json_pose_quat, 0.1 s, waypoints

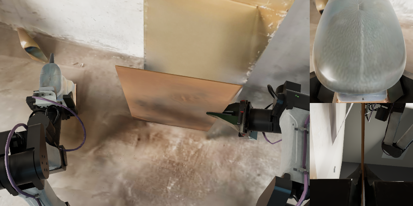R 362 -64 247, -4 95 -32, -98 -11 -17, 2. L 371 408 65, 94 33 -11, 33 -94 0, 75. Camera 3 -18 1029, 40 12 -91, 28 -96 0
{"right": {"position": [0.362, -0.064, 0.247], "rotation": [0.440, -0.637, 0.504, 0.383], "gripper": 0.002}, "left": {"position": [0.371, 0.408, 0.065], "rotation": [0.112, -0.733, -0.125, -0.659], "gripper": 0.075}}

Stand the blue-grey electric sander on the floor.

{"right": {"position": [0.360, -0.066, 0.218], "rotation": [0.392, -0.644, 0.528, 0.391], "gripper": 0.000}, "left": {"position": [0.369, 0.416, 0.063], "rotation": [0.127, -0.726, -0.142, -0.660], "gripper": 0.067}}
